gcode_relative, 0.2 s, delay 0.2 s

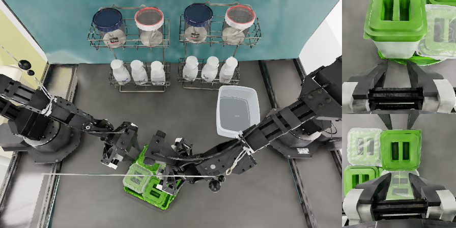R -132 28 101, 21 50 -84, 92 -39 0, 29. L -84 129 54, -22 -53 -82, -92 40 -1, 33. Camera -258 -1 701, 45 0 -89, -2 -100 -1

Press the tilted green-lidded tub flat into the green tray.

T1 G91 G1 X0.5 Y2.2 Z0.8 A0.0 B0.0 C0.0 S29.0
T2 G91 G1 X0.2 Y-0.3 Z-1.5 A-0.2 B0.3 C0.2 S32.1
